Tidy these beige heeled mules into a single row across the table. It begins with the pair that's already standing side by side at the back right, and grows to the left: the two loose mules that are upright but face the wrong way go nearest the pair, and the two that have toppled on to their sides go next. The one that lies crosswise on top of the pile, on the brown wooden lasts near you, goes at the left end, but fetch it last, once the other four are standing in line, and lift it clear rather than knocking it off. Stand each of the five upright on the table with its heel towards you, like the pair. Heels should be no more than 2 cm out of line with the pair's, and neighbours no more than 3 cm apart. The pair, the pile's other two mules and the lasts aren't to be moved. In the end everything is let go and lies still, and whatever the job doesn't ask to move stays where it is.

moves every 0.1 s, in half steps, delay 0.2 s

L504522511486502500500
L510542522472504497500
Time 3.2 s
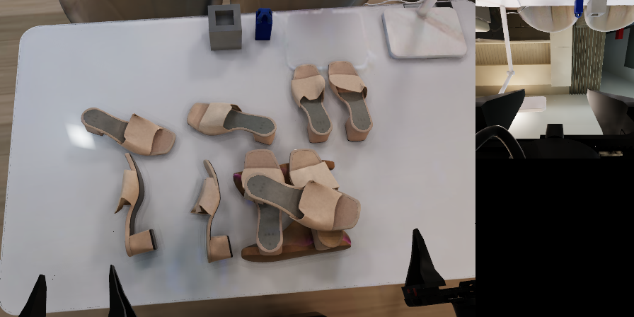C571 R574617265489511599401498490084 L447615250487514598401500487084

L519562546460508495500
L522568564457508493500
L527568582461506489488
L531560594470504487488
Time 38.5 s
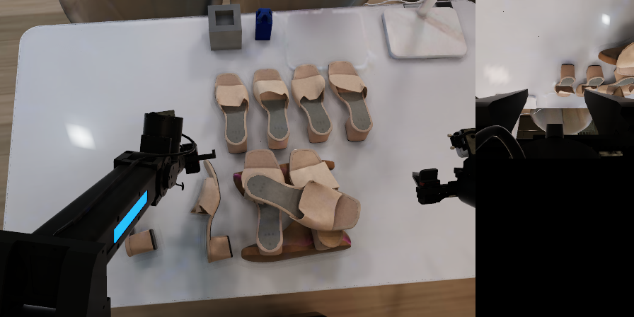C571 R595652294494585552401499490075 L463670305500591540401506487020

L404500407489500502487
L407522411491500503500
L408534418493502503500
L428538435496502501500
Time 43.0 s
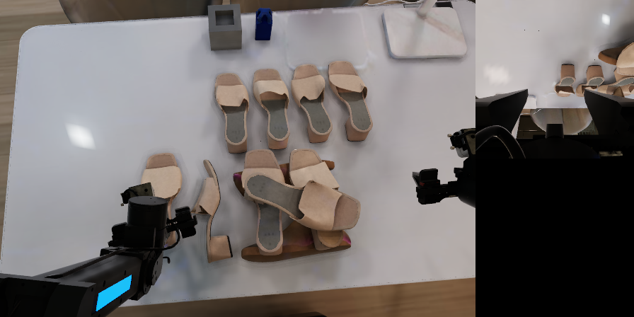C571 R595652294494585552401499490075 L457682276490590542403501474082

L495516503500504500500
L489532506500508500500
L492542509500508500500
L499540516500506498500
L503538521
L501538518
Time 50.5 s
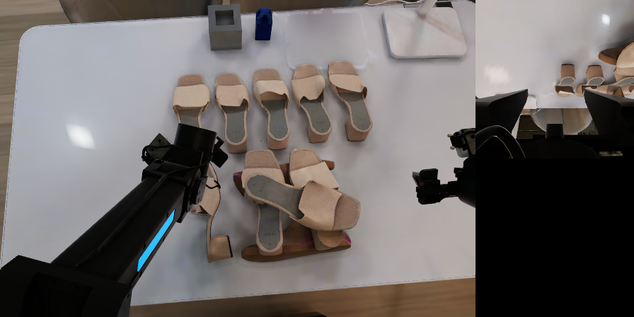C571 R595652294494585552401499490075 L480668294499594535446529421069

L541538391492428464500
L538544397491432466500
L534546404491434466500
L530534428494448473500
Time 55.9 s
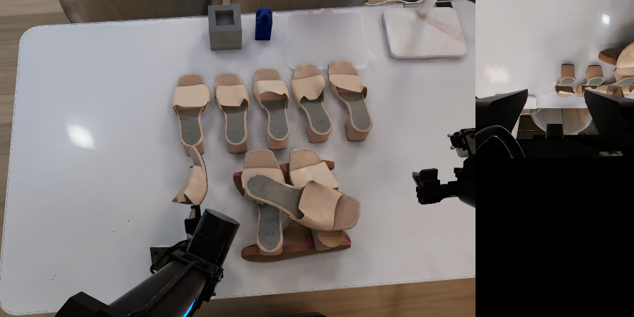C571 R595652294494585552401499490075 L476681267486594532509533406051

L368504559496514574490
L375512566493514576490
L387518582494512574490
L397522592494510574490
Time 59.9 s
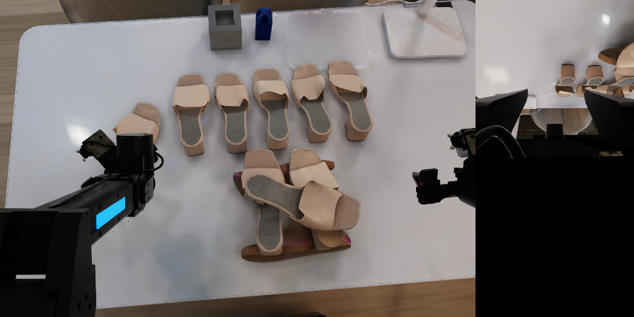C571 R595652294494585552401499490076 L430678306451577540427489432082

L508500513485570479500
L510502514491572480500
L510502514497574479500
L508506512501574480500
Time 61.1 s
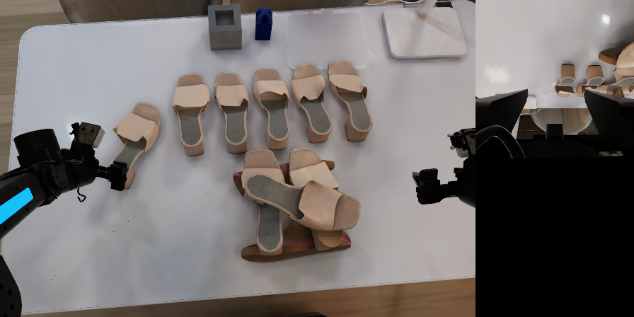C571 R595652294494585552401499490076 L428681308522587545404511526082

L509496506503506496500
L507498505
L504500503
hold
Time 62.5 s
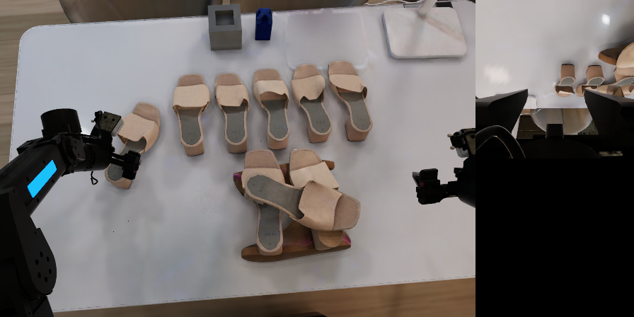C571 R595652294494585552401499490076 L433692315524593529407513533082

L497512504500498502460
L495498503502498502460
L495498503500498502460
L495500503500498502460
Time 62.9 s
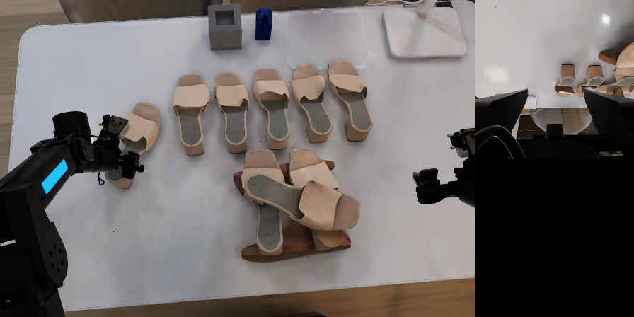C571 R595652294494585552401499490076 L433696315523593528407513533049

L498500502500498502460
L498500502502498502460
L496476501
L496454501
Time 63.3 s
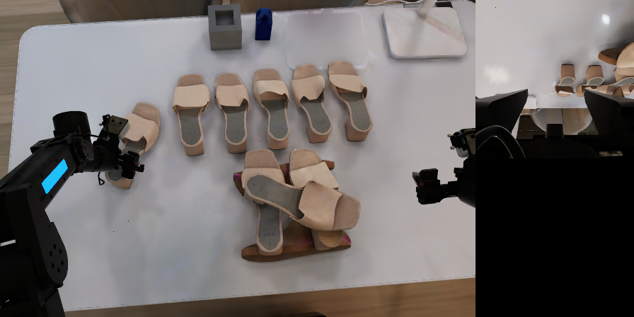C571 R595652294494585552401499490076 L433696315523593528407514533048

L498440502
L501434506
L504456503
L504478499
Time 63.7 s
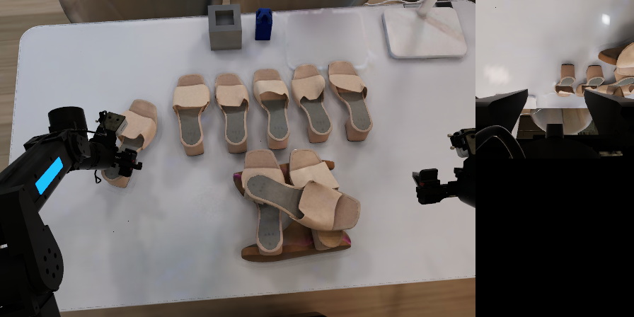C571 R595652294494585552401499490076 L433690315521594528406512532048

L504490499
L502490502
L501488504
L503488505
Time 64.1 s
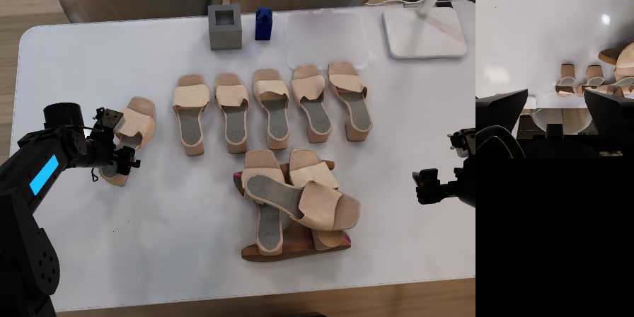C571 R595652294494585552401499490076 L433687314521594528406512532048

L503488505
L501492504
L502496502
hold
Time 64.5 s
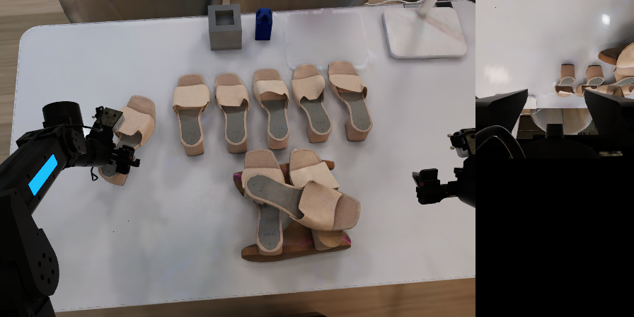C571 R595652294494585552401499490076 L433686315522593528406512532048

hold
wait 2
L516502525500488498490
L531506548498474498490
L551516573498460498490
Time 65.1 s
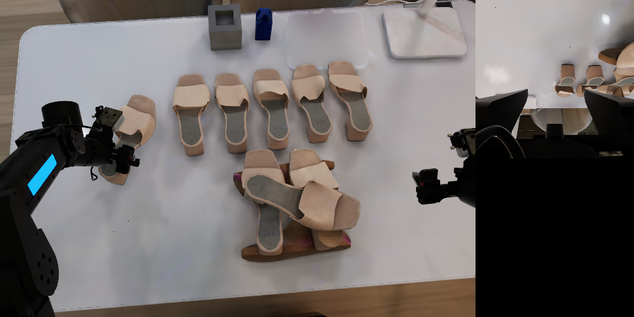C571 R595652294494585552401499490076 L433685316522593529406513530048

L566528580496450497490
L553538562494456497490
L532544538496466499490
L510554512494478501490
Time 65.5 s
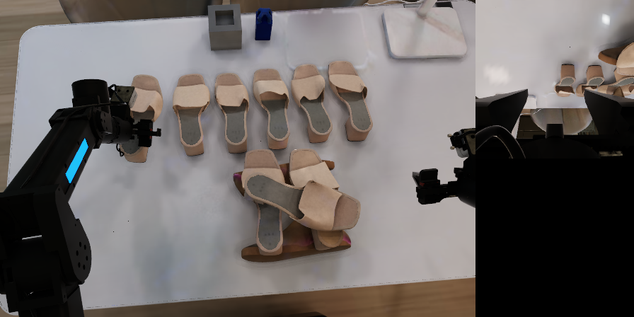C571 R595652294494585552401499490076 L445687333517592536401514508048

L500558502495486503490
L498540498497492504490
L494522501
L495510503
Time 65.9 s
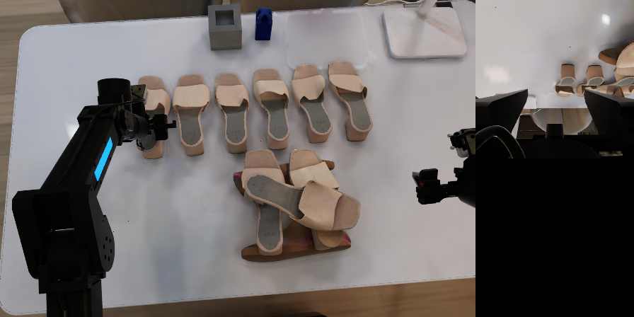C571 R595652294494585552401499490076 L447694334514593534401516499048

L494510501
L494512499
L494514497
L496512497
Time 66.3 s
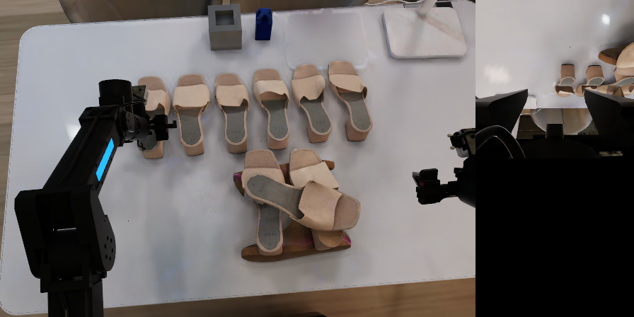C571 R595652294494585552401499490076 L447694335513593535401515499048

L498508498
L498504500
hold
hold
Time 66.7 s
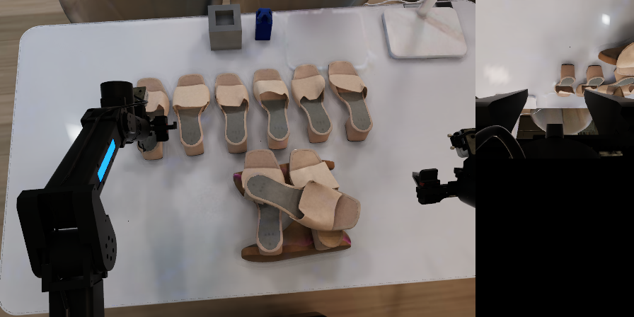C571 R595652294494585552401499490076 L447695334512593535401514498048

hold
hold
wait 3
L500500498500500500529
L500500498500500500529
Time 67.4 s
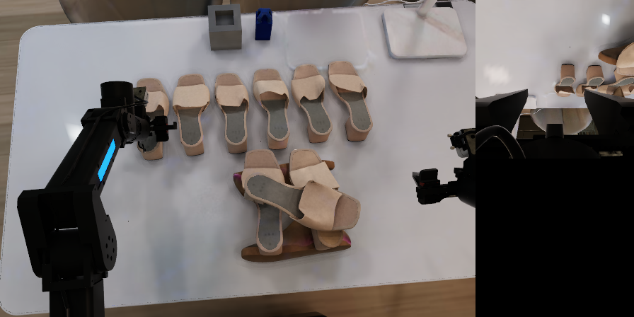C571 R595652294494585552401499490076 L446695334512593535401514498048

L496472487500500500524
L494446473498500500505
L507424471497496495500
L520420467493490491500
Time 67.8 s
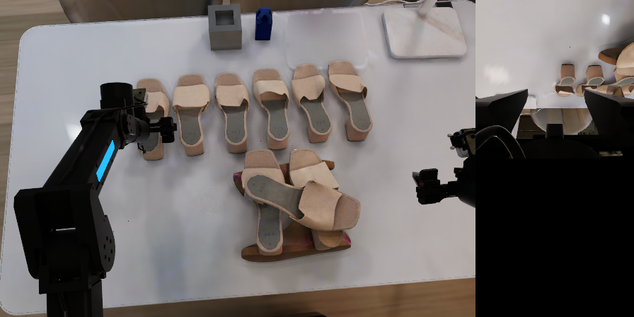C571 R595652294494585552401499490076 L447693332512593534401514497076

L557430449481474479500
L590438434472462471500
L613438430467456468500
L614436428463452467500
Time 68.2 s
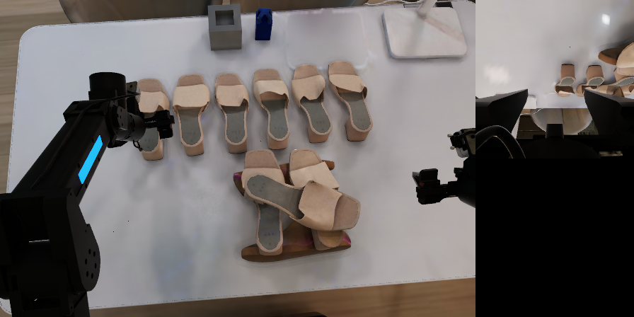C571 R595652294494585552401499490076 L454677325516594529404522482076

L604434426461448469500
L600434423458448473500
L600436423457448477505
L604438422457450479505
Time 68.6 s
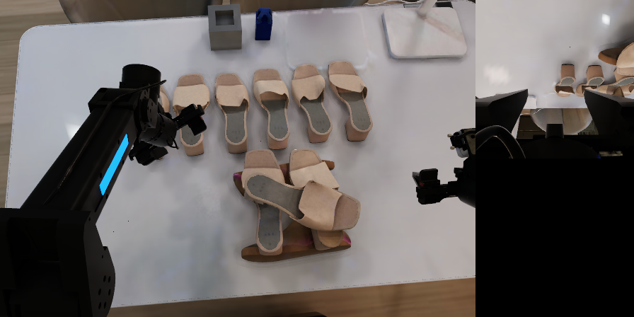C571 R595652294494585552401499490076 L473666315526595517417531453076

L609448421457452481500
L609456419454452482500
L609474417456454486500
L611486417459458489500
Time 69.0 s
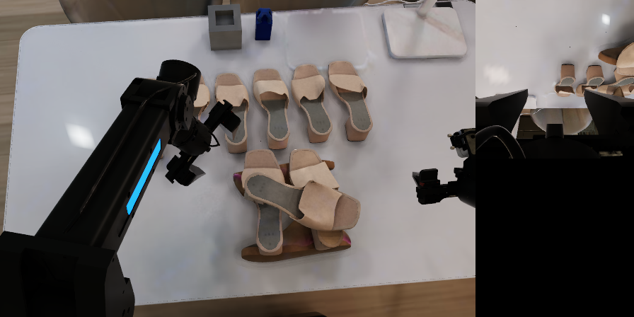C571 R595652294494585552401499490076 L496653301537593502443524422081

L590498432466468494500
L571504449474476496500
L533502471486486500500
L506502487494492501500
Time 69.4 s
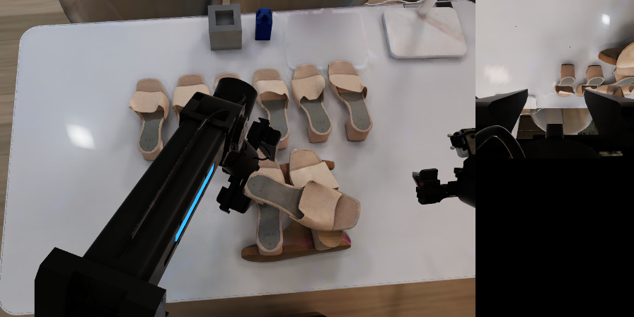C571 R595652294494585552401499490076 L514652289542590492459511409080

L493500493
L493498493
L493496493
L495498493
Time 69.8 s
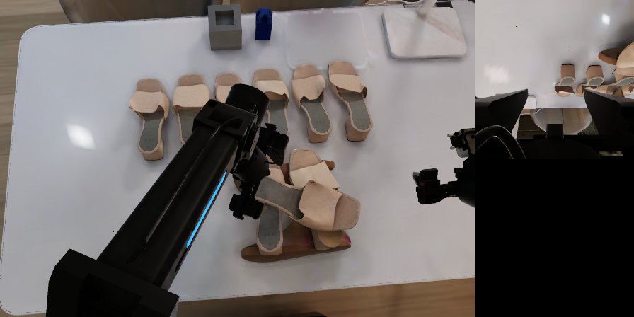C571 R595652294494585552401499490076 L517653288543590491464508407081

L495500493
L497500493
hold
hold
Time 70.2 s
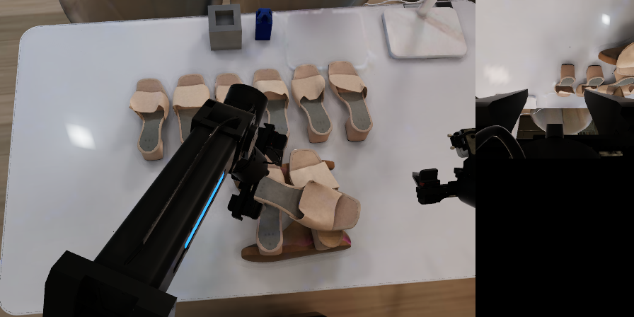C571 R595652294494585552401499490076 L516652287543590490464507407081

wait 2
L502520498
L505538497
L511544498
L514546498
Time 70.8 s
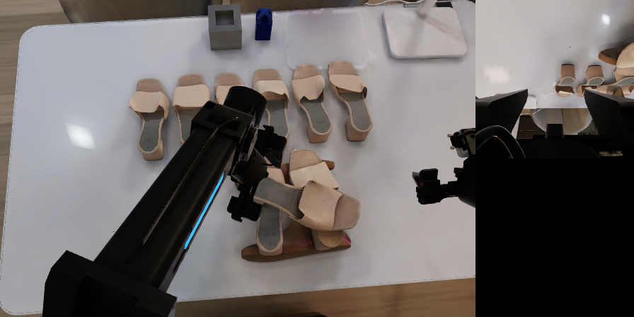C571 R595652294494585552401499490076 L516654287542590490464507407081

L515542496
L514540498
L516538499
L517538497
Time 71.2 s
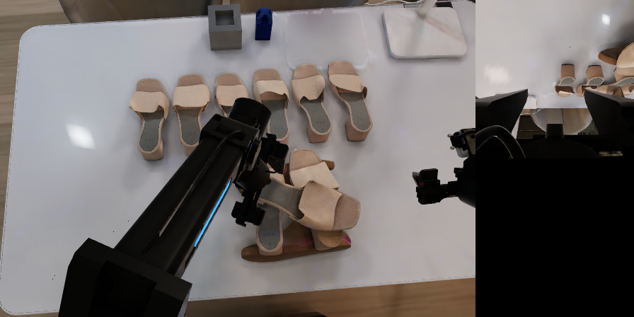C571 R595652294494585552401499490076 L518661286543590490464507407081

L511528498500500502460
L502516500500500502460
L498510502500500502460
L498510500500500502460
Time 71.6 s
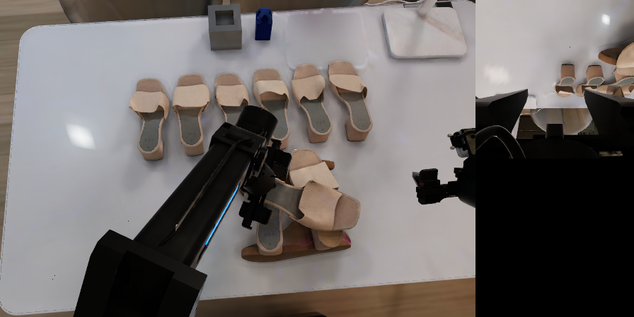C571 R595652294494585552401499490076 L521665285543590491464507407054

L498510500500500502460
L498510500500500502460
L498486500
L498462500
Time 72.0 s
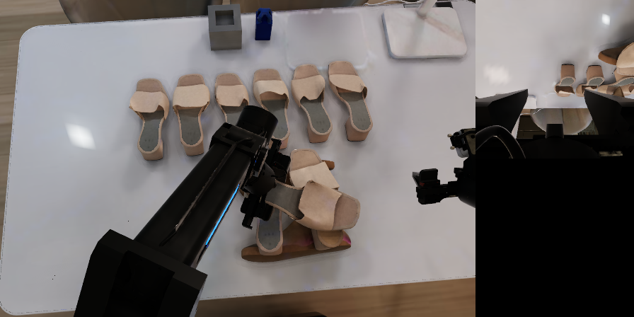C571 R595652294494585552401499490076 L521665285543590491464507407053

L498446498
L502434498
L508450501501502494490
L508472501501502494490
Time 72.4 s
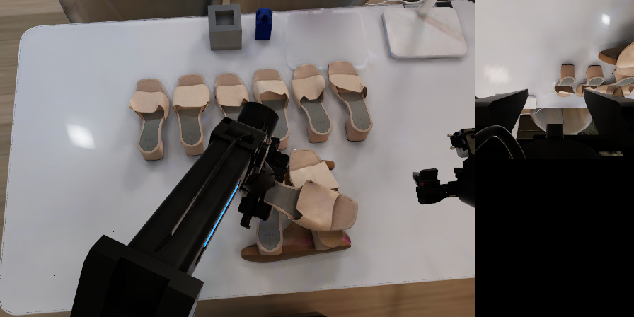C571 R595652294494585552401499490076 L519660285540591490464505407053

L506484499
L508486499501500494490
L508486501501500494490
L508484501501500494490
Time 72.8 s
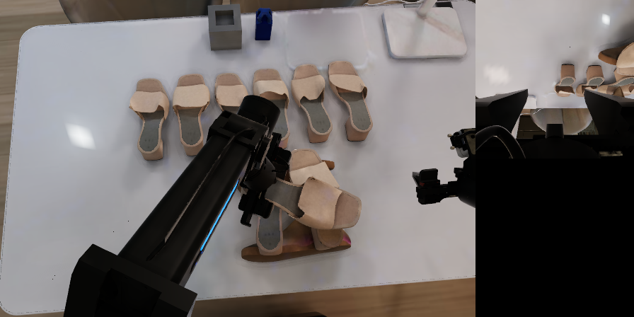C571 R595652294494585552401499490076 L519658285539591490464505407053

L508484501501500494490
L506488501
L504494501
L502498500
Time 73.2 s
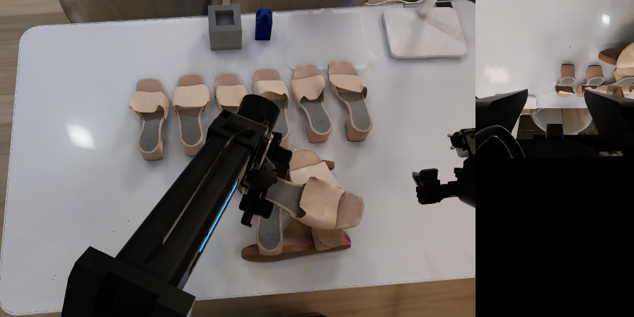C571 R595652294494585552401499490076 L520656285541591490464506407053

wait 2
L469500513497486504490
L439502526494470509490
L399506546491448515490
L375510554490436521490
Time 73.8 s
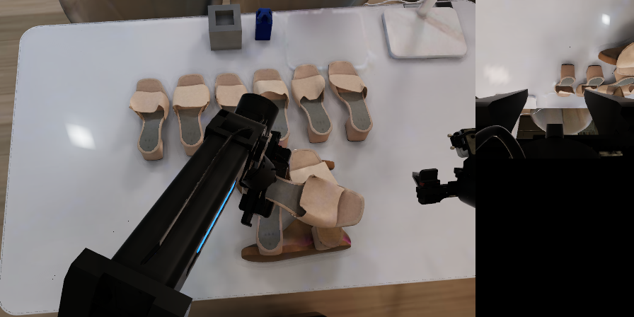C571 R595652294494585552401499490076 L518656286542590491468505405053

L367510557490430521490
L367510555491430519490
L369510555493428515490
L371510555496428513490
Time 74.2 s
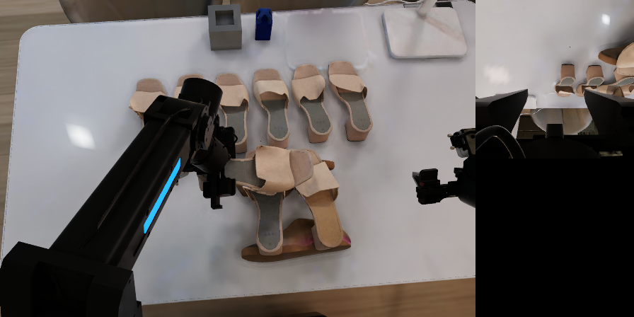C571 R595652294494585552401499490076 L492656298532595502514498401053

L371514555496426512490
L369518555496426510490
L369518555499426508490
L369518553499426506490
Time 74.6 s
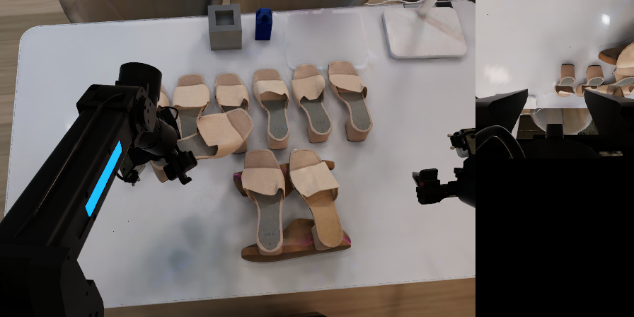C571 R595652294494585552401499490076 L471656307524596513553498415053

L367516555502426502490
L367518553504426501490
L369526553506428499490
L371534553507428497490
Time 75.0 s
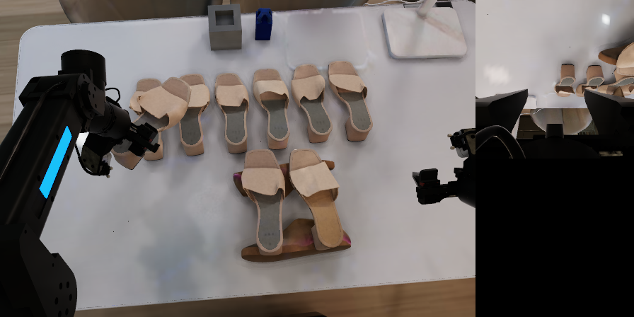C571 R595652294494585552401499490076 L444658320513596525588500453053

L389568546507438497490
L406598539507446497490
L439626524504466499490
L469634515502480498490
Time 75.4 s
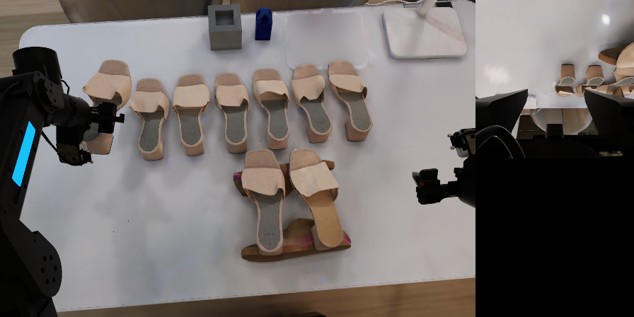C571 R595652294494585552401499490076 L421668329503594534600499493053

L492606513502492500490
L500580510
L505558509
L509554508
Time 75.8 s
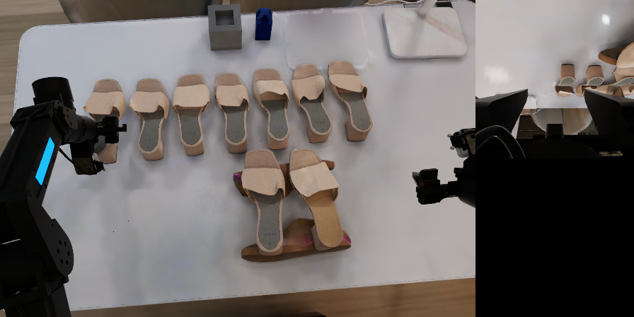C571 R595652294494585552401499490076 L419689330502594534600498501053

L504538503
L498522500
L496514499
L497514495
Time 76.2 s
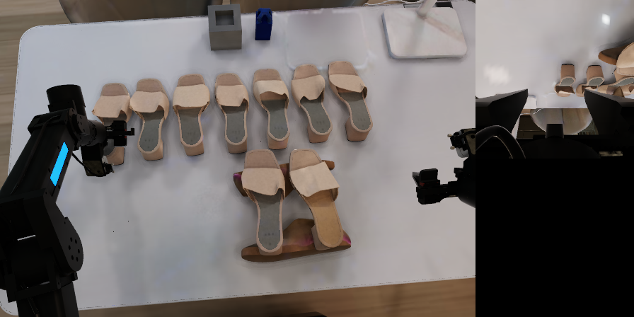C571 R595652294494585552401499490076 L420694331502594535600498500053

L497514495
L497514495
L497512495
L496512497
L498510498
L498510498
L498508498
L500508498
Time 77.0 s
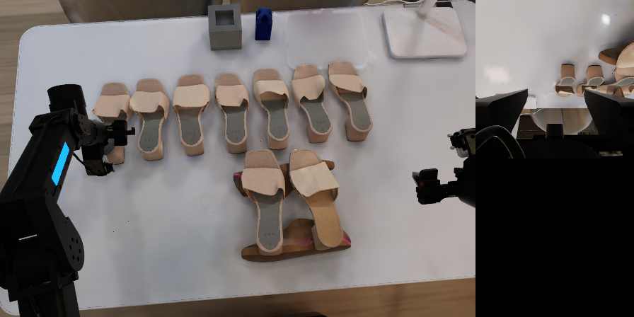C571 R595652294494585552401499490076 L420694332501593535600499501053

L501508496
L501508496
L500508498
L500508498
L501508496
L501508496
L501508496
L501508496498500500524
L501508496498500500524
L501482484498500500519
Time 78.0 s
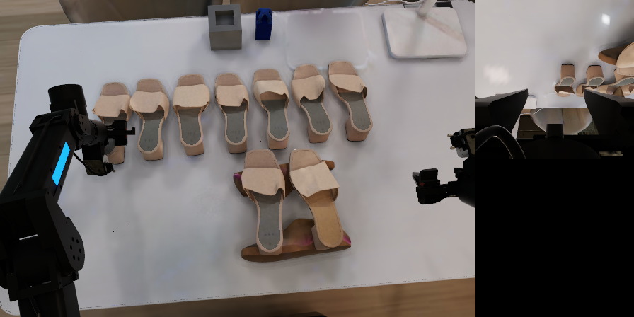C571 R595652294494585552401499490076 L420694332501593536600499501055

L500446476
L493414479
L487402480
L475404455
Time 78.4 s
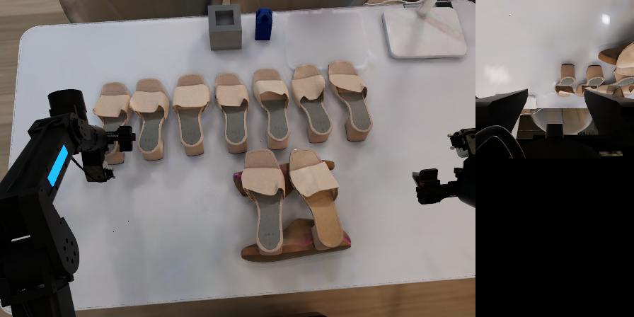C571 R595652294494585552401499490076 L420689327501594534600499501076

L464402439
L463412445
L473424457
L492458474
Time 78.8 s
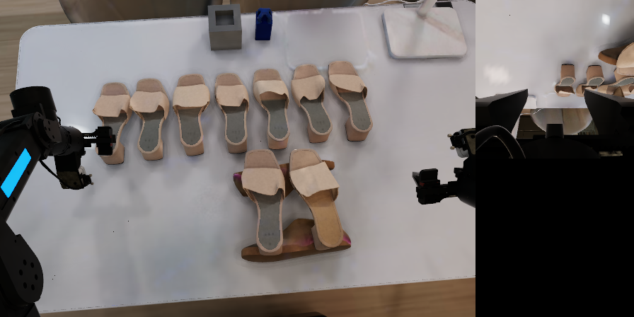C571 R595652294494585552401499490076 L415675318500594535600499502076

L506478491
L507488497
L506488499
L506488501
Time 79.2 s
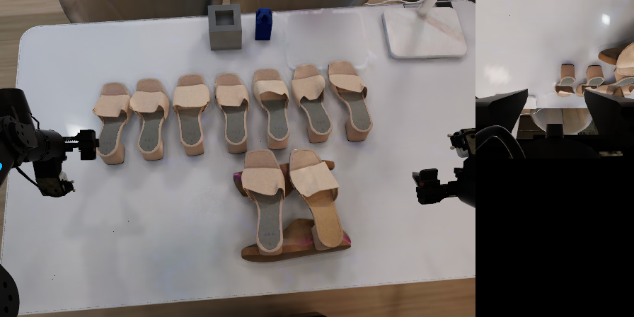C571 R595652294494585552401499490076 L411669314500594535600500502076

L504490501
L502492502
L500494502
hold
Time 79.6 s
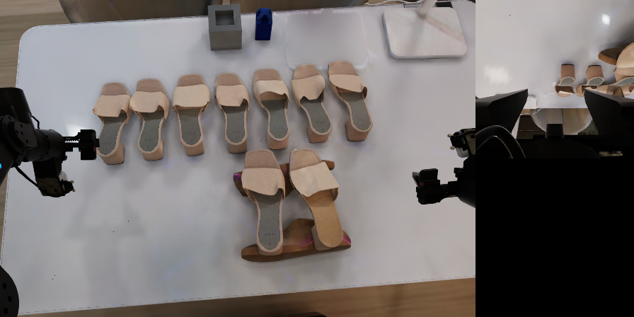C571 R595652294494585552401499490076 L412668314501594535600499501076

hold
hold
hold
hold
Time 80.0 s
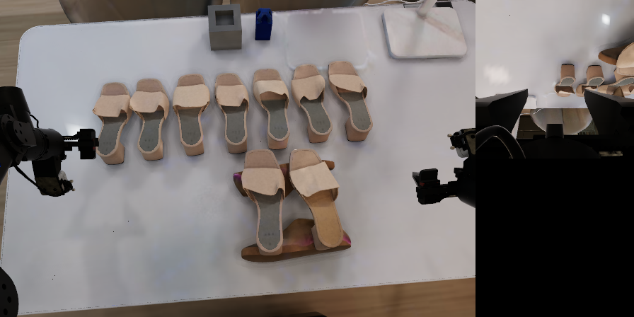C571 R595652294494585552401499490076 L412667314501594535600499501076

hold
hold
hold
hold
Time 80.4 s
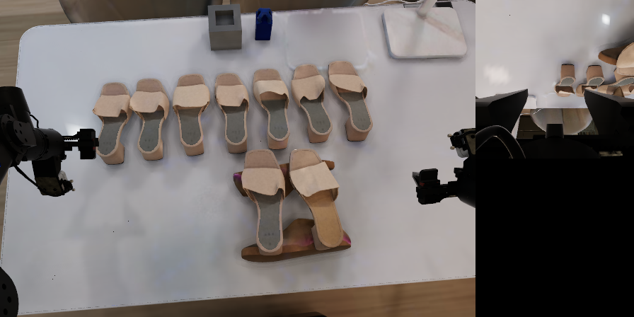C571 R595652294494585552401499490076 L412667314501594535600499501076

hold
hold
hold
hold
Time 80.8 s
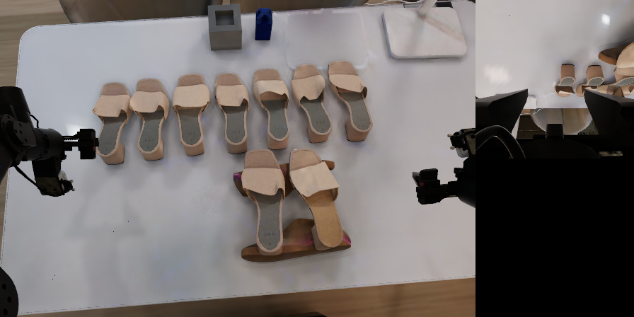C571 R595652294494585552401499490076 L412667314501594535600499501076

hold
hold
hold
hold
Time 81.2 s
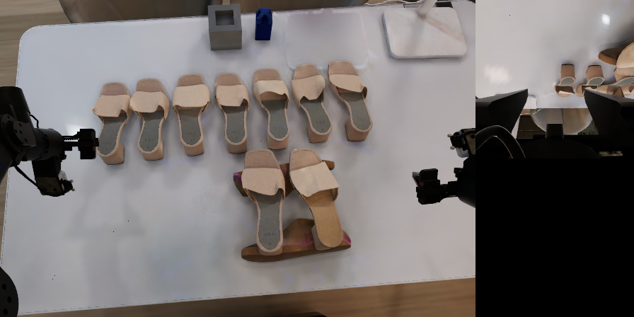C571 R595652294494585552401499490076 L412667314501594535600499501076

done
